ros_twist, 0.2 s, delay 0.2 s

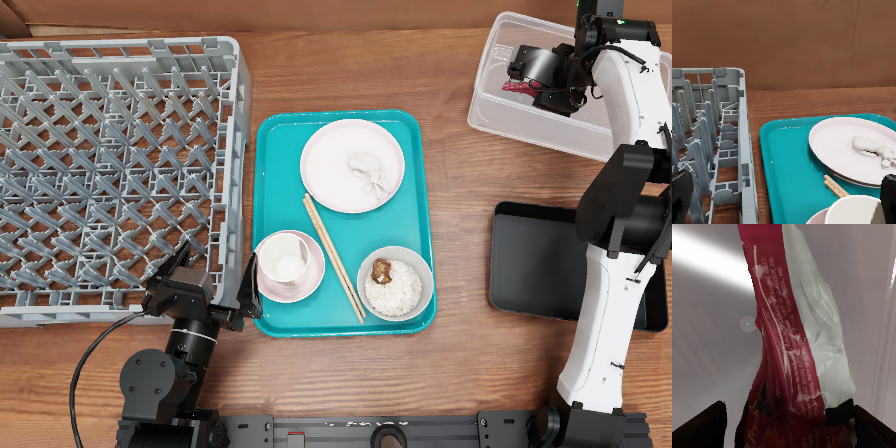R 578 -344 33, 35 -7 -94, 87 -35 35, 54. L 240 207 174, 97 -22 -8, -22 -98 4, 88. Camera 65 39 788, 33 2 -94, -2 -100 -2

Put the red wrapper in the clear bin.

right_twist: {linear: {x: -0.017, y: -0.004, z: 0.120}, angular: {x: -0.03, y: -0.14, z: -0.04}}
right_gripper: {position: 0.064}
left_twist: {linear: {x: 0.000, y: 0.000, z: 0.000}, angular: {x: 0.00, y: 0.00, z: 0.00}}
left_gripper: {position: 0.088}
